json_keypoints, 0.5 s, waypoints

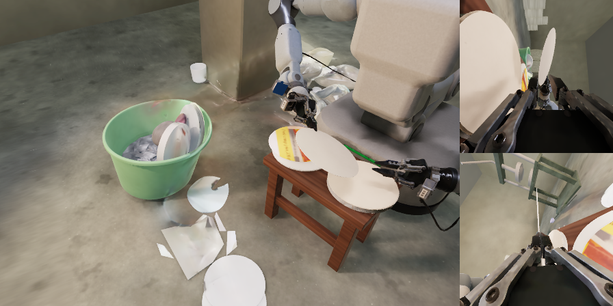R 303 -72 129, 57 82 -3, 29 -24 -93, 2. L 277 132 98, 51 -86 0, 2 1 100, 23. Camera 1022 328 698, -51 -56 -65, -74 67 0
{"right": {"points": [233.8, -169.9, 132.4, 299.5, -69.1, 139.3, 306.0, -74.3, 119.0]}, "left": {"points": [215.2, 234.7, 98.8, 277.3, 132.0, 120.0, 276.5, 131.7, 76.9]}}

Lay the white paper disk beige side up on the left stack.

{"right": {"points": [227.0, -173.8, 98.8, 294.8, -74.8, 108.3, 294.8, -74.9, 88.3]}, "left": {"points": [221.9, 230.7, 100.2, 281.6, 126.8, 122.9, 281.7, 126.5, 79.2]}}
